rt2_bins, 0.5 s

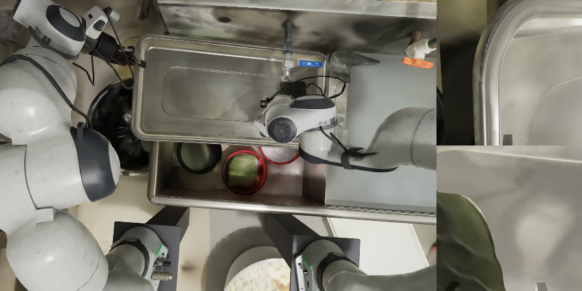R 549 -147 246, 44 -16 -88, -1 98 -18, 55. L 609 345 327, -7 -58 -81, 2 -81 58, 16. Camera 309 61 1222, 5 1 -100, 7 -100 0

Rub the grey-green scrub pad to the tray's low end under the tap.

0 114 142 151 128 128 128 96 128 128 128 128 128 128 96
